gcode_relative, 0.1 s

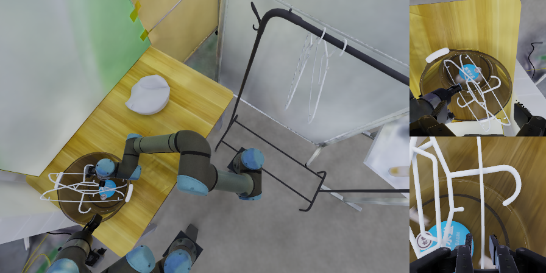R 608 255 75, 33 30 -89, 55 -83 -7, 26. L 375 357 402, 44 -1 -90, 2 100 0, 88. Camera 85 -6 1239, 17 -23 -96, -80 -61 0

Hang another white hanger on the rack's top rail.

T1 G91 G1 X0.0 Y0.0 Z0.0 A0.0 B0.0 C0.0 S0.2
